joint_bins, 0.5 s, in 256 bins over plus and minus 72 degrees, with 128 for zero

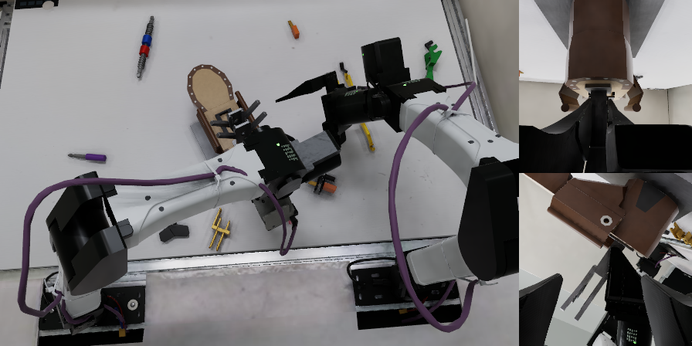R joints 9 90 54 -25 -51 84, 298 -102 148, 18 81 -55, -81 -19 -55, 86. L joints -66 118 98 -70 -29 91, 261 -12 121, 46 19 -87, -39 92 0, 16. Camera -30 -28 804, 33 -1 -94, -7 -100 -1

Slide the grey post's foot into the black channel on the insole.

128 128 128 128 128 128 255 129 129 129 128 128 128 0
